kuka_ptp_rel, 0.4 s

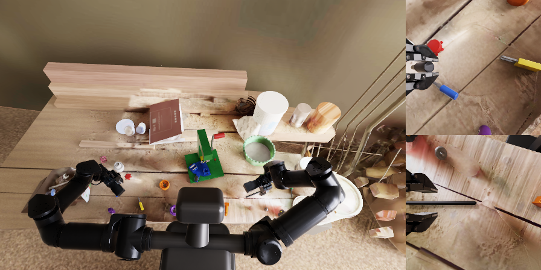R joints 56 -128 -12 -118 -21 17 32, 343 -347 51, 0 0 -100, 92 40 0, 35. L joints -8 90 -36 -95 -25 -30 -45, 347 478 62, 15 -9 -98, -72 67 -17, 19. Camera -110 -7 1276, 56 0 -83, 4 -100 2

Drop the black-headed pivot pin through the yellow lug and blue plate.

R: GRIP(34.4)
L: PTP_REL {A1 -2.53, A2 -6.33, A3 1.63, A4 0.14, A5 6.46, A6 3.55, A7 -7.06}
L: GRIP(4.4)
